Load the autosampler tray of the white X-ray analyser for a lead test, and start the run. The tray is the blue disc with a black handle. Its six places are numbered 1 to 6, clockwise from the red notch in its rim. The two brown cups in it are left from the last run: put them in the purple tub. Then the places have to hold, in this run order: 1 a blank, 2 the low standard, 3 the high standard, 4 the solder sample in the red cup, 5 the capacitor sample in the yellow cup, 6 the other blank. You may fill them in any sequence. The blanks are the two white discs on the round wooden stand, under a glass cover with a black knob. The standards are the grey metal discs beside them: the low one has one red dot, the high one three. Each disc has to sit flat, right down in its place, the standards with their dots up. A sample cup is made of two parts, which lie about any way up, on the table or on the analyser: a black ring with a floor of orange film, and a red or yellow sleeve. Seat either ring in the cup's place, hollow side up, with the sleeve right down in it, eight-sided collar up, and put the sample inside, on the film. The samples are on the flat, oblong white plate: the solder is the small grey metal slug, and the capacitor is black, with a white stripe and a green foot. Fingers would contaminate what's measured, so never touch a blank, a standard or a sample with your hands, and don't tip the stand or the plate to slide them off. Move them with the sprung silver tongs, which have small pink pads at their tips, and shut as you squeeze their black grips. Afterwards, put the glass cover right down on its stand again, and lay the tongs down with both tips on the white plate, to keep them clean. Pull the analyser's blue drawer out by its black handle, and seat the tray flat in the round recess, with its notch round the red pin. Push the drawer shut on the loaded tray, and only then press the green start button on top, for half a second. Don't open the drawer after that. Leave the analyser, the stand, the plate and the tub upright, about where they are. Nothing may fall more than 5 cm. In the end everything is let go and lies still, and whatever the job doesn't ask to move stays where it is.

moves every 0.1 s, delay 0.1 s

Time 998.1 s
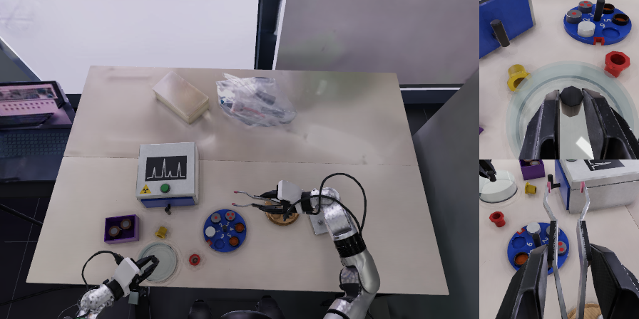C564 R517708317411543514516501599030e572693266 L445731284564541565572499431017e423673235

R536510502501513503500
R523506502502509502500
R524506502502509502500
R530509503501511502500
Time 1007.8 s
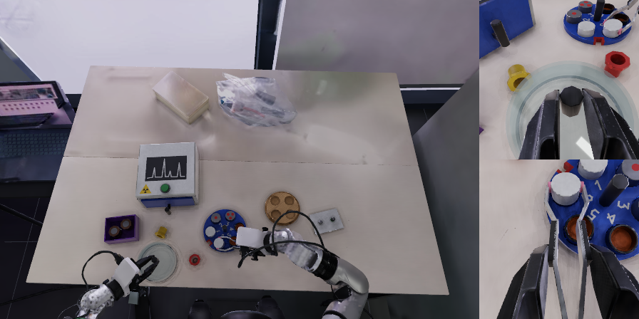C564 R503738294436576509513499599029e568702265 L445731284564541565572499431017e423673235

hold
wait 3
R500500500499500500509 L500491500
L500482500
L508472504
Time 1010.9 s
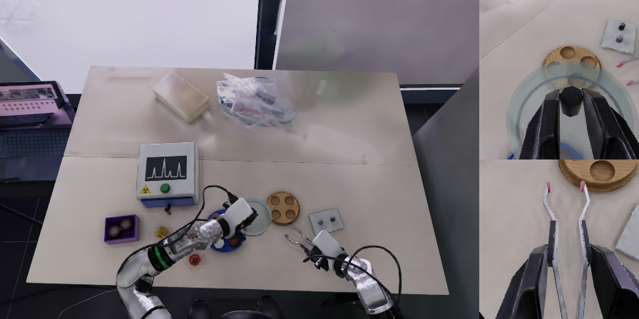C564 R553734292452573548572502569030e587695227 L515719314572549549557497418017e443697269

R539499503502515499500 L536495522502502501490
R538499503502514499500 L536494521502502501490
R536502504501514500500 L536496521503503501490
R534504506501513500500 L535498521503503500490
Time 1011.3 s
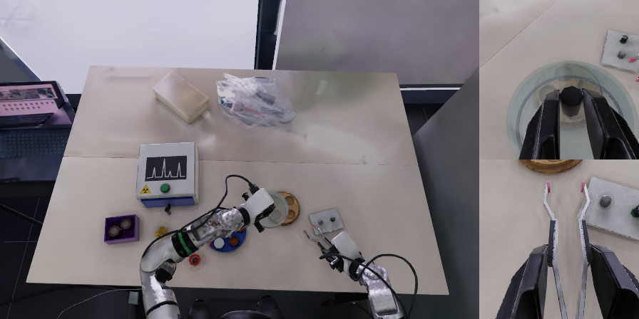C564 R566734293460572557583501556030e586696222 L528720320572552546555497416017e456696276

R530506506500512500500 L533499520503503500490
R522505503500508499500 L523496516503502500490
R513502501500504499500 L515500511504501499490
R507501499 L511503506504501499490
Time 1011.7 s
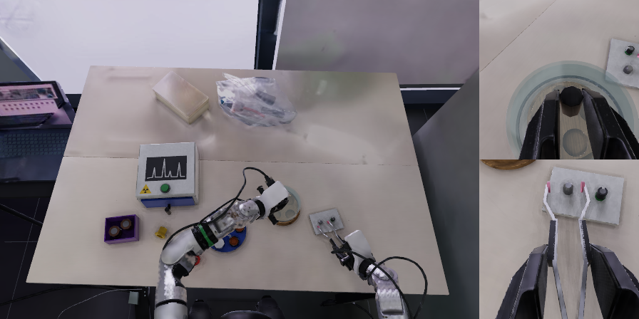C564 R574736295467571562589502546030e585697222 L537724326572553544553497416017e466695279

R504501498 L512503503504502498490
R503500499 L511501502504502499490
R503500498 L511499502504502499490
R503500498 L511497501503503498490
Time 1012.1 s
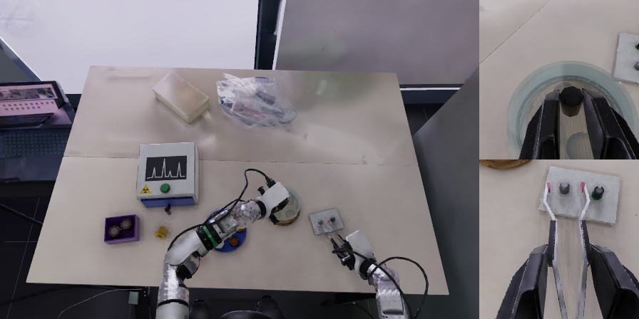C564 R574736295467571562589502545030e585697221 L538729327572553545554498416017e468697278

R503500499 L511496501503503498490
L510496501503502498490
L511496501504502499490
L511494500503503499490
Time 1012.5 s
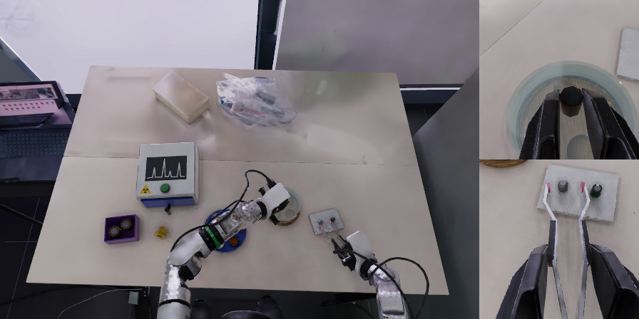C564 R575736295468571562589501545030e586697221 L539732327572553545554498416017e470698278

L510492500503503499490
L508490500503502499490
L508489500503502499490
L508489499503502499490
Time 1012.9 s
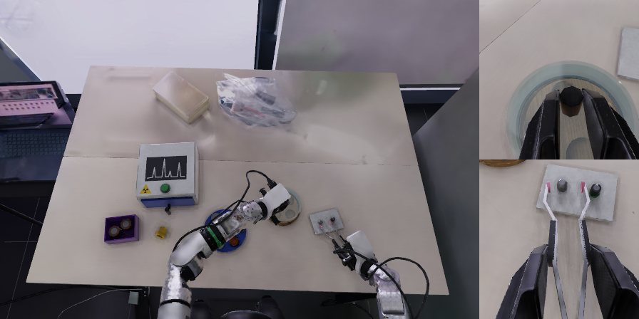C564 R575736295468571562590501545030e586697221 L539733327573553544553498415017e471699278

L508489499503502499490
L508490499503502499490
L506492500502502499490
L504495500
L501497501
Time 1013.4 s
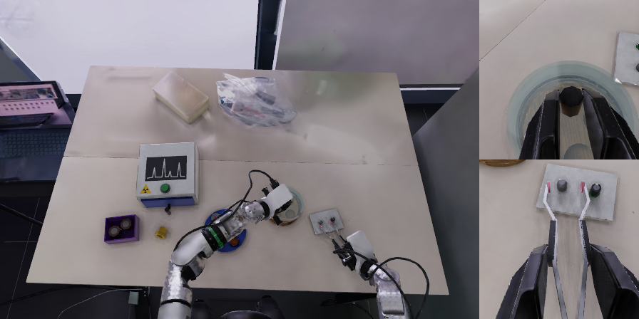C564 R575736295468571562589501545030e586697221 L541731327573552544552500414017e471698278

hold
hold
hold
hold
hold
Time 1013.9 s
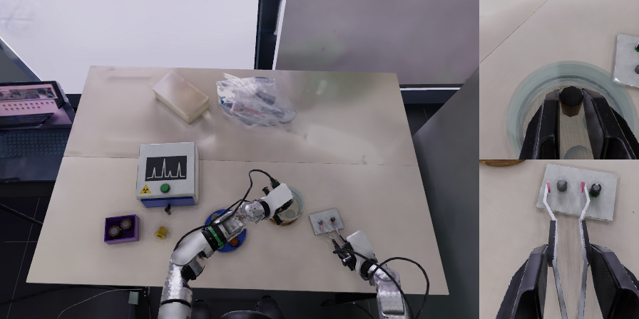C564 R575736295468571562589501545030e586697221 L541731327574551544552499414017e471698278

L500502500
L499505499
L499507499
L499510498500500501490
L499509498
L499507497
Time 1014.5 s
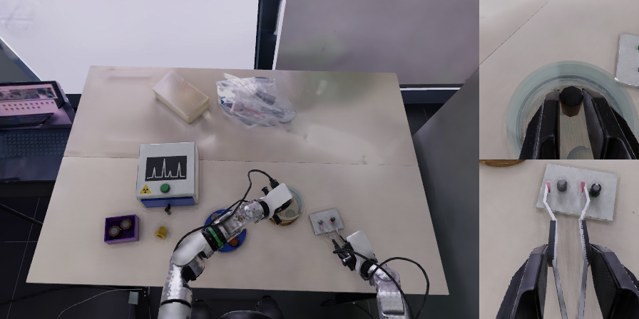C564 R575736295468571562589501545030e586697221 L541732328574550545552500415017e471699278

L498505496
L497505495
L496504495
L494504495
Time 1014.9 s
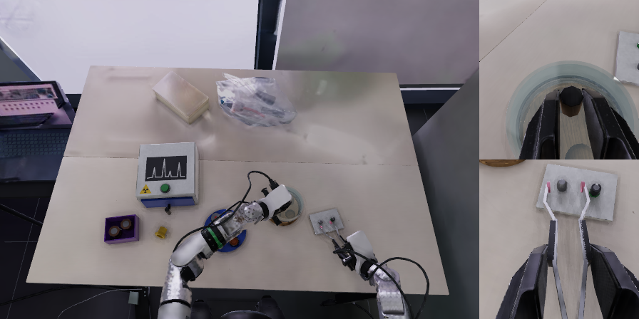C564 R575736295468571562589501545030e586697221 L540732327574550545552500414017e471699277

L495506495500500499490
L497508495502500496490
L498508495504500494490
L497507497505500493490
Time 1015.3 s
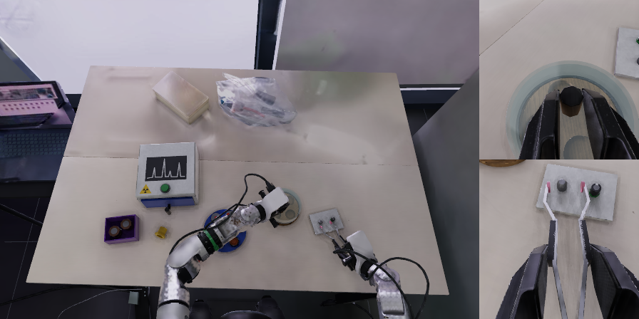C564 R575736295468571562589501545030e586697221 L539734326575548545552499415017e468701276

L498504498504501496490
L500502498
L500503499
L499503499
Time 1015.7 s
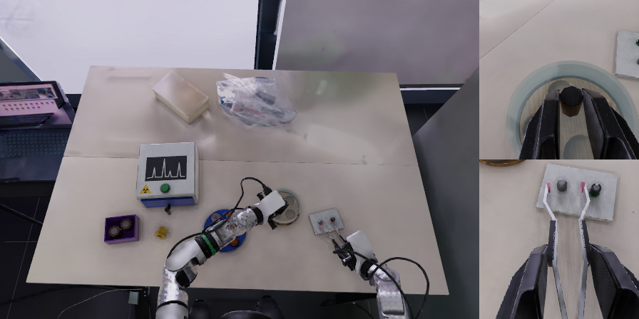C564 R575736295468571562589501545030e586697221 L538734326578542547552500414017e467704275

L499503499
L499503498
L499503498
L500502498
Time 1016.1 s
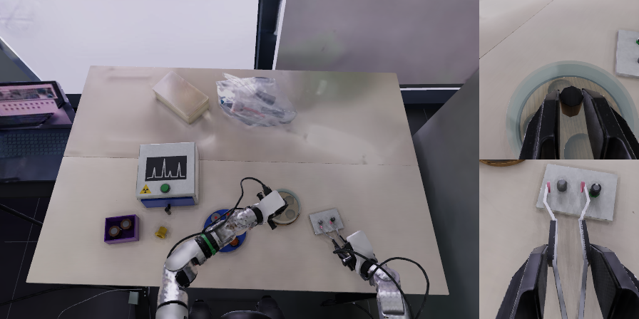C564 R575736295468571562589501545030e586697221 L538735326578542547552501414017e467704275

L500502499
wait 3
L500501499499500500517
L500501500499500500517
L500501499499500500513
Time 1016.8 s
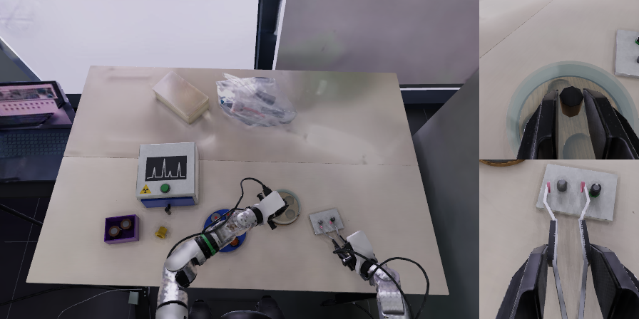C564 R575736295468571562589501545030e586697221 L538735326578542547551501414025e466704275

hold
hold
hold
hold
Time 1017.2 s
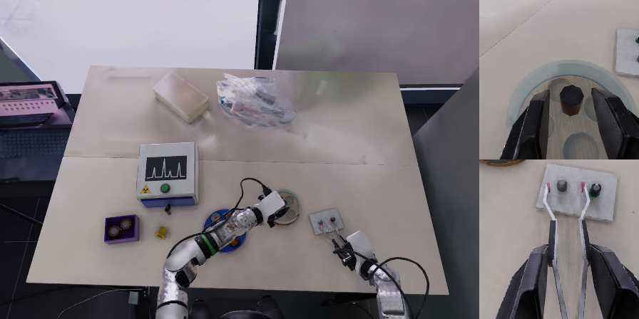C564 R575736295468571562589501545030e586697221 L538735326578542547551501414032e466704275

L498491499
L496483498
L485479490499500500500
L476479484499500501500
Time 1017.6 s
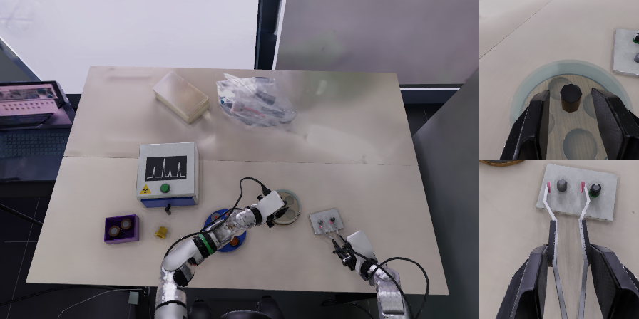C564 R575736295468571562589501545030e586697221 L536733325577543547551501414032e464703275

L480484483
L480490481498501501500
L474495481498500501500
L470496480498499501500
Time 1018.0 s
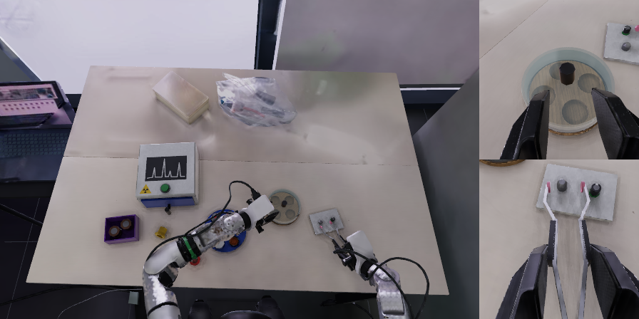C564 R575736295468571562589501545030e586697221 L527729319576546546551501414032e453701273

L471496478498500501505
L471497478498500501505
L470498479498500501500
L470498478498501501500
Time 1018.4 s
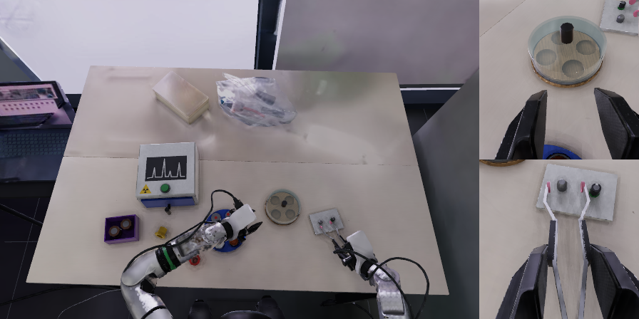C564 R575736295468571562589501545030e586697221 L515730312574550545552501415036e442699267

L470498478499501501500
L470497479499501501500e477492473
L471497479499500501508
L469496481499500501508
